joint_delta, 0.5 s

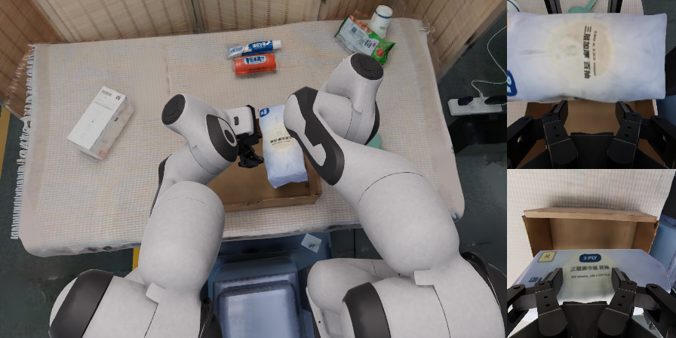R joints -7 -22 11 -151 24 127 30, 391 -174 228, -1 26 -97, -100 -6 0, 60. L joints 35 -22 -65 -147 -72 131 65, 379 -51 200, 2 -53 -85, -100 -3 0, 60. Camera 9 -17 1184, 30 -2 -95, -9 -100 -1

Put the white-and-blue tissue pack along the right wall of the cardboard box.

R533573490440622609418499 L594586342526558597454501
